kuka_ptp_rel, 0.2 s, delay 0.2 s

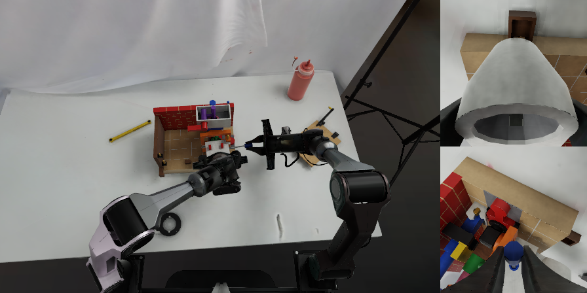R joints 4 112 -60 74 51 18, 385 -118 106, 26 76 -60, -86 -10 -49, 14. L joints -55 115 -84 31 55 102, 328 -9 119, 49 6 -87, -11 99 1, 78. Camera -7 -10 940, 42 0 -91, -3 -100 -1

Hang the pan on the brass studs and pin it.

R: PTP_REL {A1 1.69, A2 -0.22, A3 0.46, A4 1.43, A5 -1.29, A6 0.00}
R: GRIP(0.0)
L: GRIP(36.7)
